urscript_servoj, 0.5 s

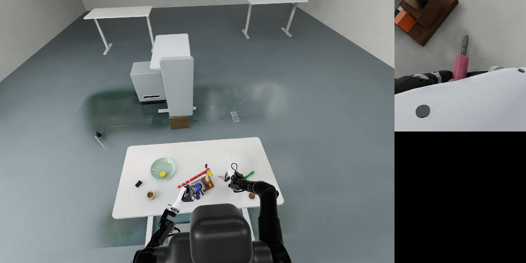R joints 87 -11 -48 64 -7 -21 -19, 499 -172 41, 12 59 -80, 88 -44 -19, 15, tips -26 119 184, -32 161 205, -38 125 157, -59 130 148, -79 136 140. L joints 5 9 -56 -102 81 11 0, 361 41 202, 21 -97 13, 98 20 -7, 26, tips 10 117 196, 12 177 203, 23 127 151, 45 133 146, 66 138 140. Camera -45 34 1238, 65 -2 -76, -5 -100 -2
servoj([1.5166, -0.1997, -0.8395, 1.1253, -0.1254, -0.3710, -0.3336]) # right
rq_move(215) # right
set_thumb([-0.026, 0.119, 0.184]) # right
set_index([-0.032, 0.161, 0.205]) # right
set_middle([-0.038, 0.125, 0.157]) # right
set_ring([-0.059, 0.130, 0.148]) # right
set_little([-0.079, 0.136, 0.140]) # right
servoj([0.0849, 0.1598, -0.9732, -1.7716, 1.4210, 0.1953, -0.0058]) # left
rq_move(183) # left
set_thumb([0.010, 0.117, 0.196]) # left
set_index([0.012, 0.177, 0.203]) # left
set_middle([0.023, 0.127, 0.151]) # left
set_ring([0.045, 0.133, 0.146]) # left
set_little([0.066, 0.138, 0.140]) # left

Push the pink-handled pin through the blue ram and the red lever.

rq_move(255) # right
servoj([0.0368, 0.0758, -0.9131, -1.5523, 1.3626, 0.2552, -0.1937]) # left
rq_move(255) # left
set_thumb([0.010, 0.116, 0.196]) # left
